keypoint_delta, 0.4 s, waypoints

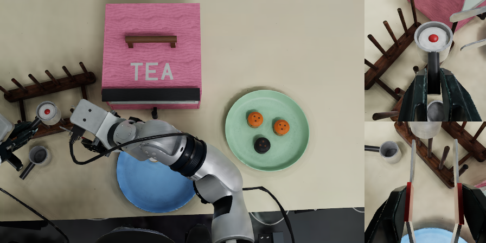R -183 797 208, -63 71 33, 45 -1 89, 50. L -305 793 210, 51 62 59, 75 0 -66, 12. Camera 930, 0 96 27, 100 0 0

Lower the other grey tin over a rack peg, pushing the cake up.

R500500500502500504498500496 L504503504494496509511496494
